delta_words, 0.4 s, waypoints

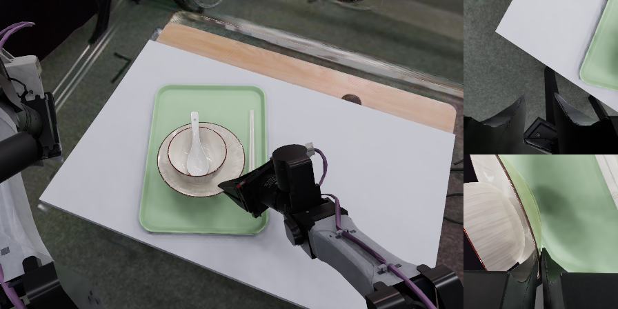R -11 744 334, -57 58 59, 33 81 -48, 3. L -302 592 318, -10 92 39, 97 0 23, 29. Camera 837, 0 88 48, 100 0 0

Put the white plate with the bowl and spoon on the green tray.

R left 18 down 10 away 44 tipaway 4 cw 8 tipright 3 close 3 L right 0 tipaway 0 open 1
